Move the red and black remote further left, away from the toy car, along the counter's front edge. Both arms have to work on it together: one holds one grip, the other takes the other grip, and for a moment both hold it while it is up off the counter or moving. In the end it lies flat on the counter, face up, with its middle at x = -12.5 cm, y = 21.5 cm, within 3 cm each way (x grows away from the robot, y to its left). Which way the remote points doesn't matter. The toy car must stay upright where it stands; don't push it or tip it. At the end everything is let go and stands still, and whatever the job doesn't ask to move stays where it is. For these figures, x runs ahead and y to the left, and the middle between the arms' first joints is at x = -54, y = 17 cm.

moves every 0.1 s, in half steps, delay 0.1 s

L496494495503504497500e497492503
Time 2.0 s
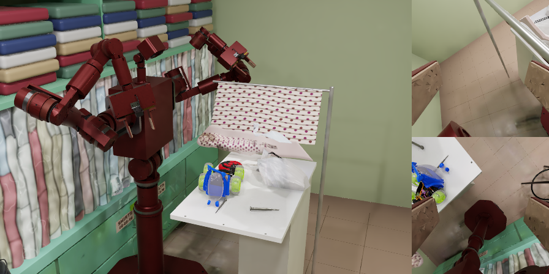C520 R445625597527596492412521457074e387594558 L554608776573561471439541432074e543612823

L482482480511516493500e489472513
L464468466519530486500e478446527
L447458457526542482500e465426539
L433458452533548483500e452414551
L422462451533550483500e437410559
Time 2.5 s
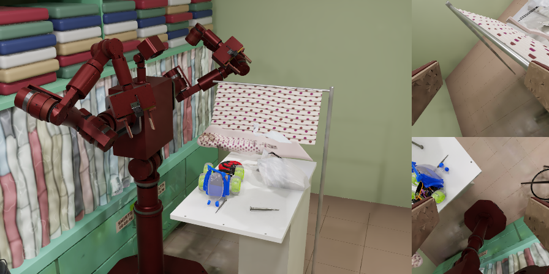C520 R445625597527596492412520457074e387594558 L543601767570561462429561465074e535598831

L413468455529552484500e426416564
L408470459522550488500e420428565
L407470463514546492500e419440562
L412470468509544493500e424454556
L424472473502536493500e435470549
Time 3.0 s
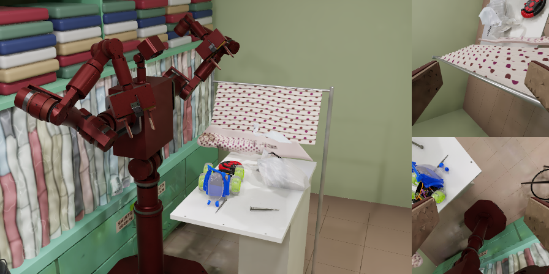C520 R445625597527596492412520457074e387594558 L521594757556563447429570509074e519581845

L441476481498526494500e450480537
L463484487498516499500e470490521
L486492495498506501500e489496507
L498498499
hold
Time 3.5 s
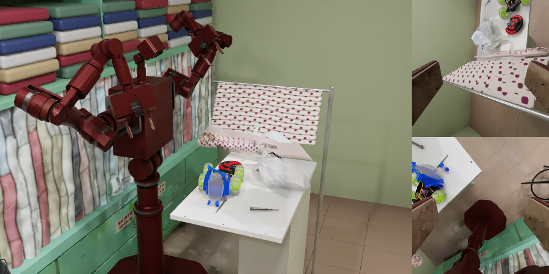C520 R445625597527596492412520457074e387594558 L511590754548562438433572520074e509577852

L497500497
L497500497
hold
L499506490504502501500e502496491
L503522466512508507500e505486474
L507544436521514515500e512478447
L512566409529518523500e520470420
L517590388533520528500e523468394
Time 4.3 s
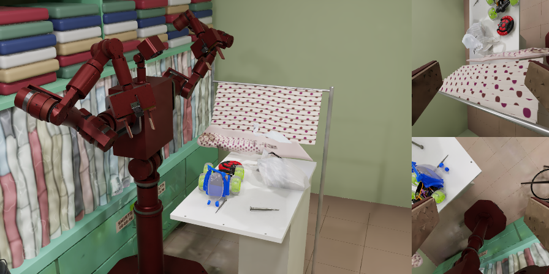C520 R445625597527596492412520457074e387594558 L512596744538572442430563533074e511574844

L523612373533520530500e524476375
L528632368531520529500e525486356
L534650368528518526500e522502347
L540662373524518520500e518516339
L547672385520514513500e510532342
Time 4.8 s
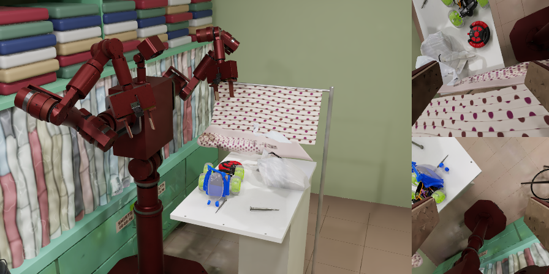C520 R445625597527596492412520457074e387594558 L521630709507592461428532561074e516570808

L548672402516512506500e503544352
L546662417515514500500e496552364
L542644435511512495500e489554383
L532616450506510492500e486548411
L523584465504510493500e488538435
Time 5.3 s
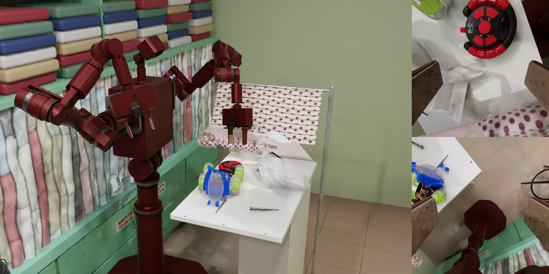C520 R445625597527596492412520457074e387594558 L535674685503596473437523574074e516582773

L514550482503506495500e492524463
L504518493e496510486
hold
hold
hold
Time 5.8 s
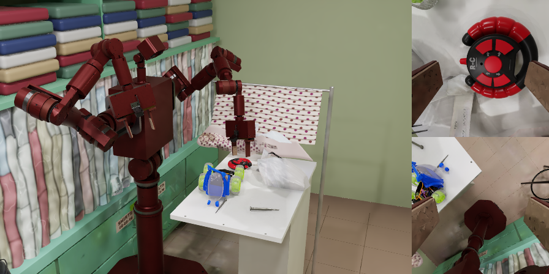C520 R445625597527596492412520457074e387594558 L537681682504596474439523576074e514586765

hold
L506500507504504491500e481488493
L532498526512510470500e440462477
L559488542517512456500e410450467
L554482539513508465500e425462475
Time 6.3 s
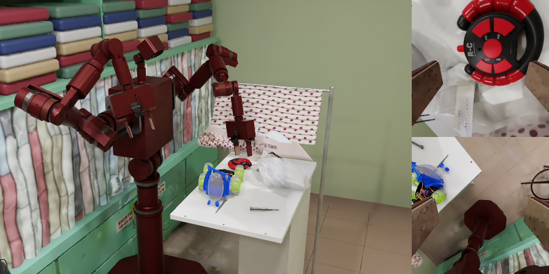C520 R445625597527596492412520457074e387594558 L541681686517596480447527580074e508582763

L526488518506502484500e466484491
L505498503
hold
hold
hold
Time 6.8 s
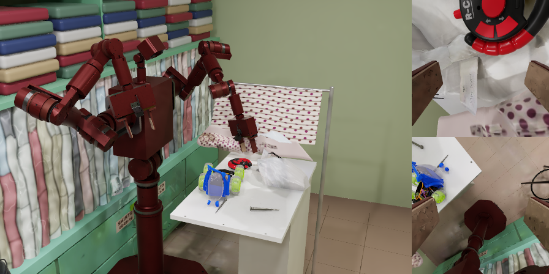C520 R445625597527596492412521457074e388594558 L546679690528595483452529583074e500578760

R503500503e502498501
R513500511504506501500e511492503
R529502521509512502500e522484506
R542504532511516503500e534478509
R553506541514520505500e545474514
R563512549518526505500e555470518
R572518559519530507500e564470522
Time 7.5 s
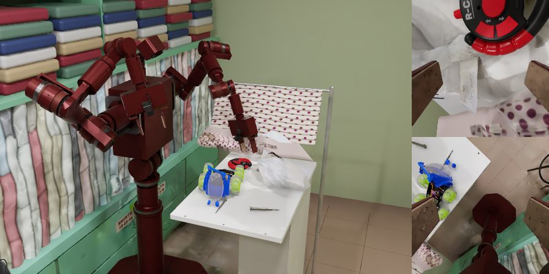C520 R456625605524597498406522474074e396588561 L546679690528595483452529583074e500578760

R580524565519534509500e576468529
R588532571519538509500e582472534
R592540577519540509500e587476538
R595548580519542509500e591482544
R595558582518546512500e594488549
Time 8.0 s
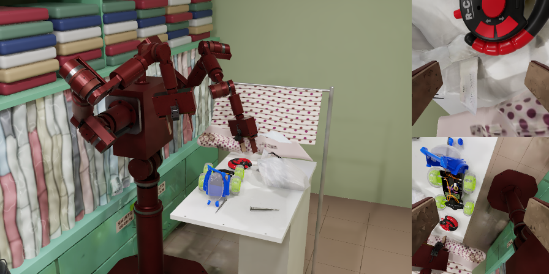C520 R479634625517598509402516514074e417582570 L546679690528595483452529583074e500578760

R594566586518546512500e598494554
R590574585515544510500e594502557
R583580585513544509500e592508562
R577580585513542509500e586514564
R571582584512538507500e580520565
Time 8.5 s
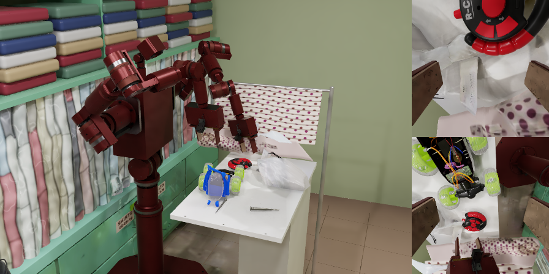C520 R506655650514597518420500561074e443582587 L546679690528595483452529583074e500578760

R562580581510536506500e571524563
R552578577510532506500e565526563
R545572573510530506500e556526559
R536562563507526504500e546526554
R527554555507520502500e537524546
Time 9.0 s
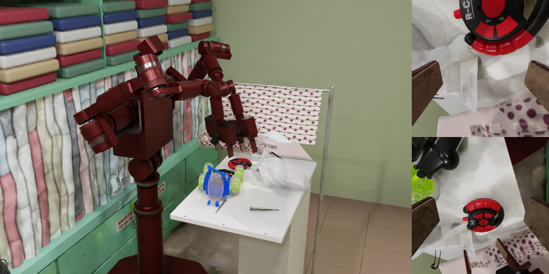C520 R519673668516596522442491581074e458588601 L546679690528595483452529583074e500578760

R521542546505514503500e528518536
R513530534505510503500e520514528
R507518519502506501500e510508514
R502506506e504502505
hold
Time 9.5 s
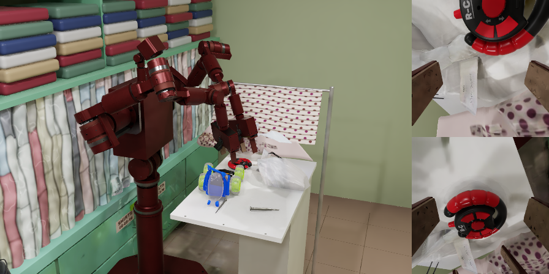C520 R523681677516596524451487586074e465592608 L546679690528595483452529583074e500578760

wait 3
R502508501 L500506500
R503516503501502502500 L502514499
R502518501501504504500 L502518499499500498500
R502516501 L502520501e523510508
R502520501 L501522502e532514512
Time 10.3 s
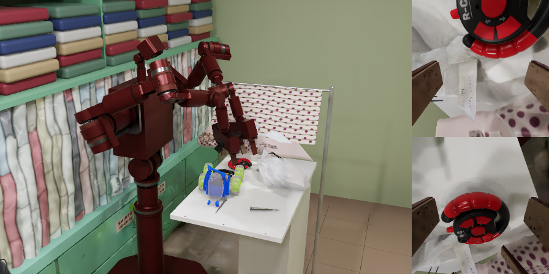C520 R524684677515596524453486587074e466593609 L547682690529594483452530583074e500579759

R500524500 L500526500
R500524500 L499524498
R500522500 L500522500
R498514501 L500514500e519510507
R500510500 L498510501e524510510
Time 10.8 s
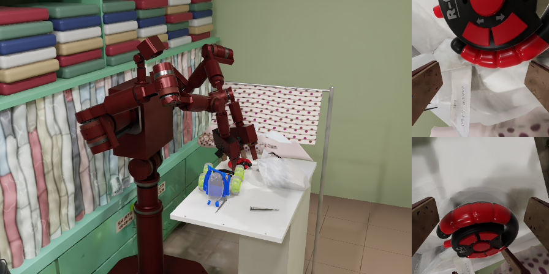C520 R524690677515596524453486587074e467596609 L547688689529594483452530583074e504582759

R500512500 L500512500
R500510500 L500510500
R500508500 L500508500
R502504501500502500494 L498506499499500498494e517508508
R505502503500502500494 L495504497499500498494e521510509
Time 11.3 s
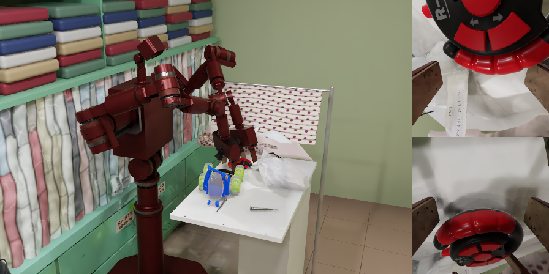C520 R524692677515596524454486587073e468597610 L547690689529594483452530583072e507584760

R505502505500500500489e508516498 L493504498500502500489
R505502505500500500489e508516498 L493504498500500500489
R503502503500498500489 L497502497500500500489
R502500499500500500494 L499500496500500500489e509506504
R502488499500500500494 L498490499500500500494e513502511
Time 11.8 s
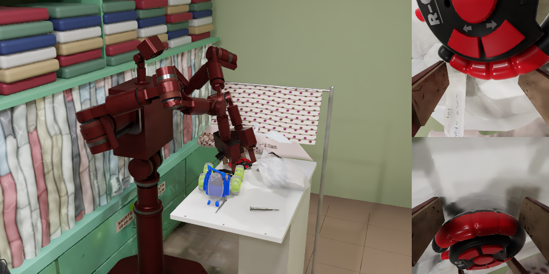C520 R525693678515596523455486588065e469599610 L546691690531594484453530583062e509585761

R501478502500498500494 L498480499499500502494
R501474502500500500504 L499474498499500502494
R502472501 L498472499500500500504
R502480501 L498482499
R502492501 L499494498e512504507
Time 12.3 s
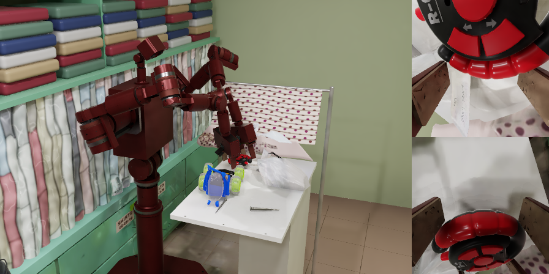C520 R524688678514596523455486588065e468597610 L546685690530594484453529583061e511584763

Le514506506
hold
hold
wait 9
R496498507501492498500 L489500507498494501500
R491498513501486498500 L481500515498488501500
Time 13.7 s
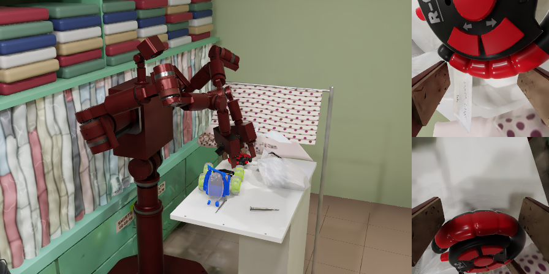C520 R524688678514596523453486587065e468597610 L545686691530594484451529582060e512584764

R489498513502486499500 L482498517500488500500
R491500511500490500500 L485498512500490500500
R493500512500490500500 L485498512498490501500e505496509
R493498512502488499500 L483500515498488501500e509498512
R495498512502488499500 L485500514500488500500
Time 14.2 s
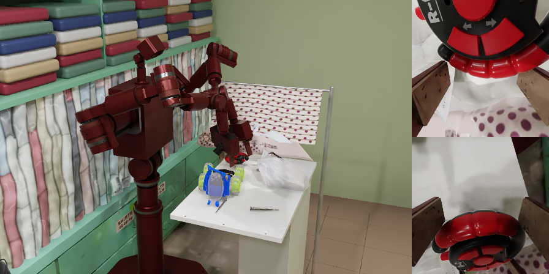C520 R521687680511596524444486582064e468598610 L542685695532594488443530577059e509581765

R497500511500488500500 L489500511500490500500
R497500511499490498500 L488500509500492500500
R498502509501490498500 L490502509498492501500
R500502508502490499500 L492502508498490501500e513504509
R501500510500490500500 L492502508500492500500e517508510
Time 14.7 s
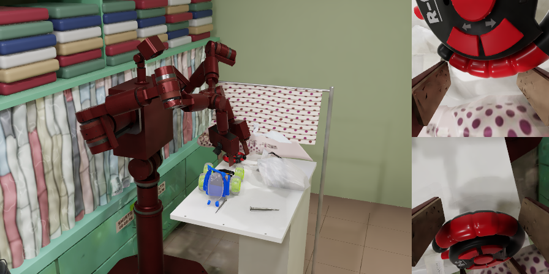C520 R520688682509596526436486576064e469599610 L539686699533594491436530571059e508579766

R498500509500492500500 L491502507499494502500
R500500506 L494500502499496502504
R502502506501496498500e505514496 L496504501498496501500
R502504506501494498500e505516496 L497506503498494501500
R502504508502494499500 L497504503e514508505
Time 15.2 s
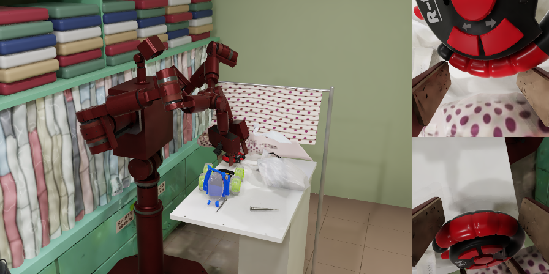C520 R520688683508596526433486573064e470601610 L538687701533594493432529567059e510580767

R502504506500494500500 L496504501500496500500e516510506
R502502506500494500500 L494504502500496500500
R502502506 L494504502498496501500
R502502506502496499500 L496504501
R502502506 L498502501498496501500e514510505
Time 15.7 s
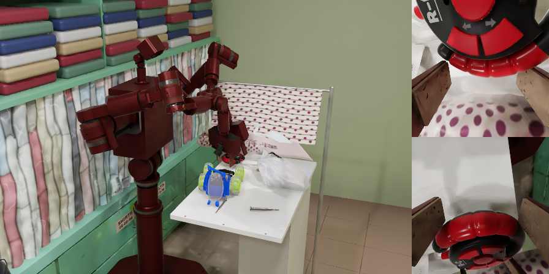C520 R520690684506596526430486570064e471603611 L537688703534594494429529564058e512581767

R502502506502496499500 L498502501e518512505
R502502506 L498502499
R502500506 L498502499
R501500504499498498500 L498502499500498500500
R501502504 L497504497
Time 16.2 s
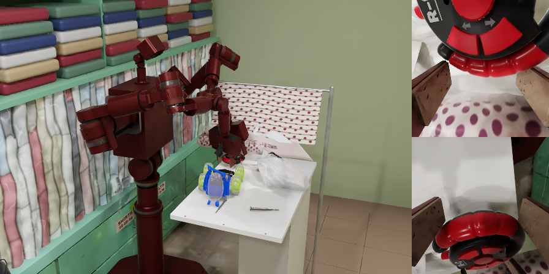C520 R520690685506596526428486568064e472604611 L537688704534594495428530563058e514583768

R501502504e503514495 L499504496e518514505
R501504504e505516495 L499504496e523516508
R501504504 L497506497
R503502503 L497504497
R503504503 L497504497
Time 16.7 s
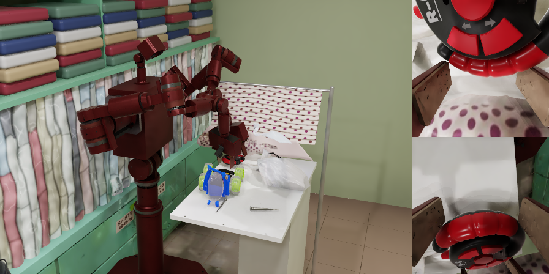C520 R520691685506596526428486568064e472606611 L537689704534594496428529563058e516585768

R501502504 L497504497
R501498504 L499500496e512508505
R501498504 L499500496e512508505
L499500496
R501498504 L497500497
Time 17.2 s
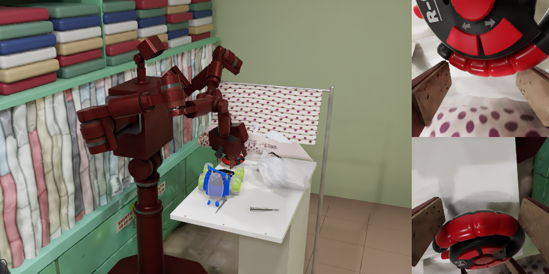C520 R520692685506596526428486568064e472606611 L537690704534594496428529563058e517586769

L497500497
L499500496
hold
L497500497
L499498496
L499498496
R501500504 L497500497
L499500496
R501498504 L499500496
R500498500502498499509 L500498500498500501514
R497498497 L503496503
R496498495502500499514 L505496505498500501506
R496498493500500500511 L505498505
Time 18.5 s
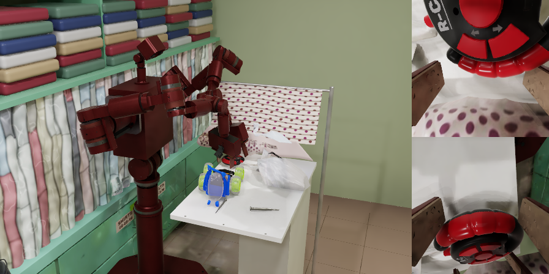C520 R520691685507596527427486567068e472606610 L537690704534594494428530562072e518586769

R496494495 L503494503
R497490497 L503488503e513506511
R498486499 L503484503e513506511
R500480500 L500482500
R500476500 L498476501
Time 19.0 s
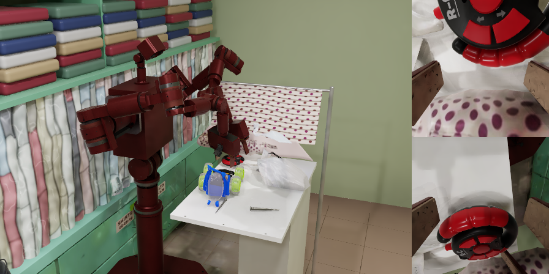C520 R519689684506596528427486567074e471605609 L537687704534594494428530562073e519586772

R500472500 L496472501
R502484499 L500484500
R500486500 L496484501
R500478500 L490478503
R500474500 L490476503
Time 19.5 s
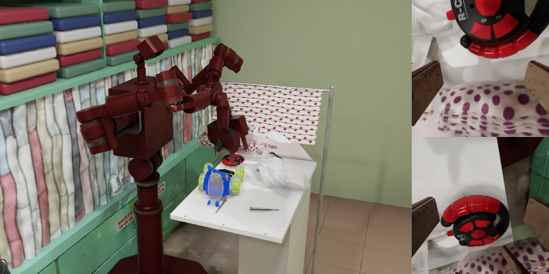C520 R519684684506596528427485567074e470602609 L536682705533594494428530562073e519584774

R500476500 L489476505
R500478500 L485476506
R500480500 L483478507e500496508
R500488500 L492488502e505502505
hold
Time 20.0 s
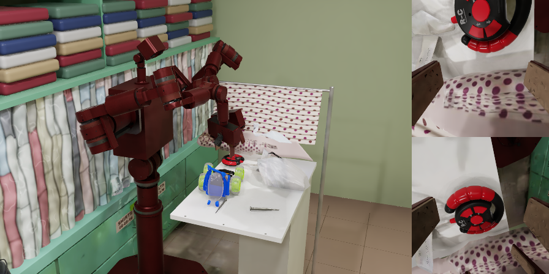C520 R519678684506596528427485567074e469600609 L533675706534594493428530562073e517581776

hold
hold
hold
hold
hold
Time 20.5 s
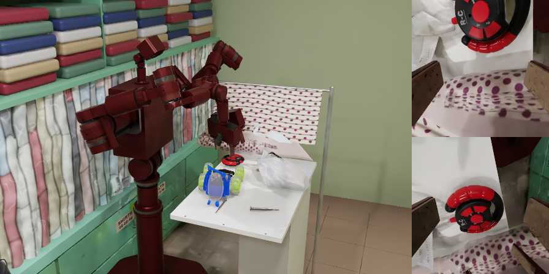C520 R519678684506596528427485567074e469600609 L533675706533594493428530562073e518581776

hold
hold
hold
hold
hold
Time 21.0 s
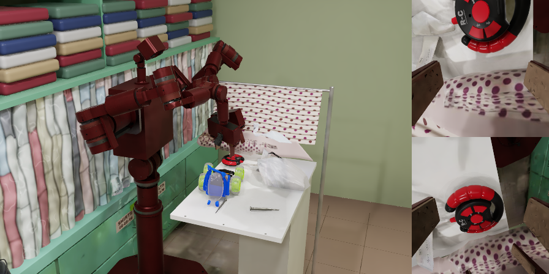C520 R519678684506596528427486567074e469600609 L533675706533594493428530562073e518581776

hold
hold
hold
hold
hold
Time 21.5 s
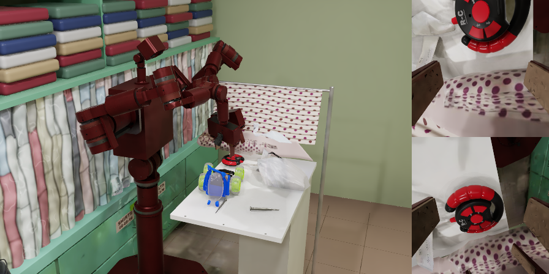C520 R519678684506596528427486567074e469600609 L533675706533594493428530562073e518581776

done
